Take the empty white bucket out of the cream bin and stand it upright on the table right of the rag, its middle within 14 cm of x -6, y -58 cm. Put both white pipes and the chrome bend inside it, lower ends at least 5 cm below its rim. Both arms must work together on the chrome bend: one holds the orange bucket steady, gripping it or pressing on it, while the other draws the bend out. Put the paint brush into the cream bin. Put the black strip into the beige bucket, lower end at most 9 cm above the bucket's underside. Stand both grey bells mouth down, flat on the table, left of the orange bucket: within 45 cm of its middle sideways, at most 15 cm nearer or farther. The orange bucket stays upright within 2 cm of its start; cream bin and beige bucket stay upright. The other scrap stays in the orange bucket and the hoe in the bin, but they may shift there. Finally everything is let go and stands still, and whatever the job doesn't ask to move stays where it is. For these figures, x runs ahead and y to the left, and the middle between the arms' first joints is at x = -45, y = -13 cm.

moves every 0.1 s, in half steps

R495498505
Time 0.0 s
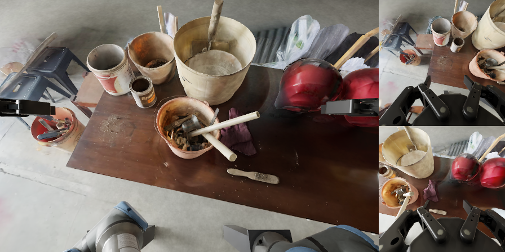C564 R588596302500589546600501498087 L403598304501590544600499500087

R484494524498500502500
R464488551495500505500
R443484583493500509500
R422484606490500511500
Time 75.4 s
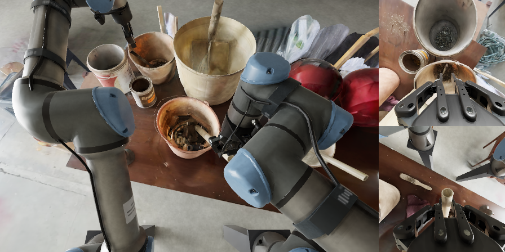C564 R524639287491597478404485475026 L433645419505600501475500597025

R500500500500500500474
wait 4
R503492492
R506486487
R509478481
R507478481
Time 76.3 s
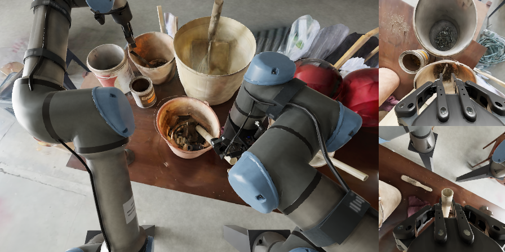C564 R526637285491597477404486475026 L433645419505600501475500597026

R507476479
R507478481
R509478481
R507478481
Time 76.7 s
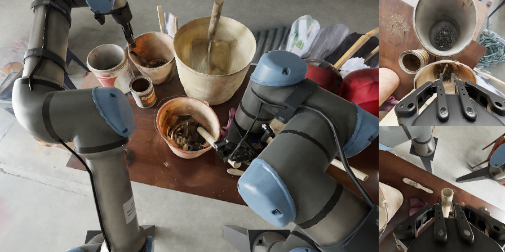C564 R527633281491597477404486475026 L433645419505600501475500597026

R507476483
R504474484
R504472488
R503470490
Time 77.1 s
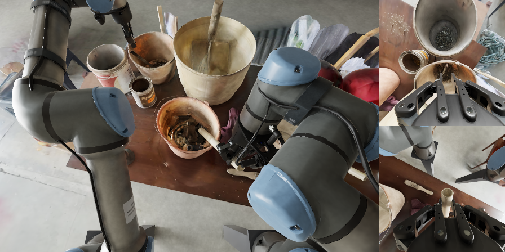C564 R528629279491597478404486475026 L433645419505600501475500597026

R503470494
R503470494
R501470496
R501470496
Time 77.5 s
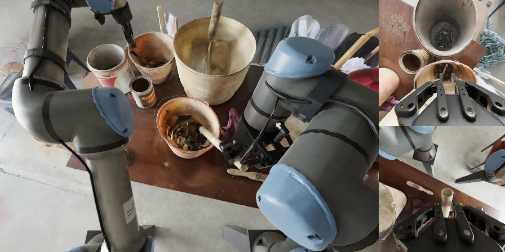C564 R529623278491597478404486475026 L433645419505600501475500597026

R498470498
R500468498
R500468498
R500470498
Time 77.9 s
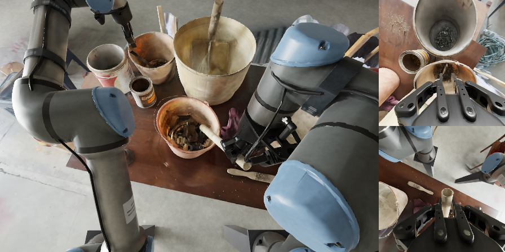C564 R529618277491597478404486475026 L433645419505600501475500597026

R500480498
R500490500
hold
hold
R515468518507500505490
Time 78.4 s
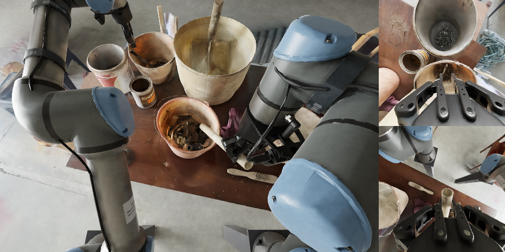C564 R529616277491597478404486475026 L433645419505600501475500597026

R551412550518498513490
R570388559524498516490
R549426538515498508490
R517478509
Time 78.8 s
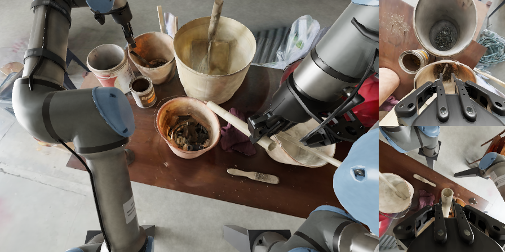C564 R538601285484598488406482472026 L433645419505600501475500597026

hold
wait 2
R506502503
R522504513504498499490
R549508527507496497490
